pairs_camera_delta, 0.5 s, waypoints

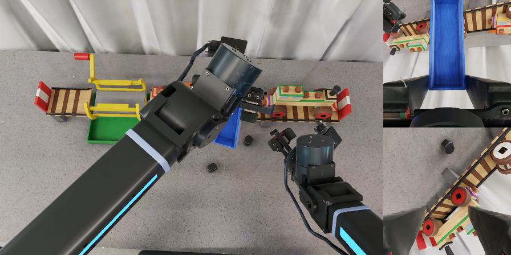R 235 45 702, 4 -34 94, -63 -74 -24, 58. L 76 -64 548, 32 -25 92, -93 -25 26, 52. Camera 845, -1 -33 -94

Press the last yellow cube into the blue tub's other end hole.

R: position x=+98 y=+50 z=+40 rotation rx=-24.5 ry=-16.4 rz=+21.0 grip=-1 | L: position x=+11 y=+47 z=+21 rotation rx=-27.7 ry=+23.9 rz=+6.7 grip=-41
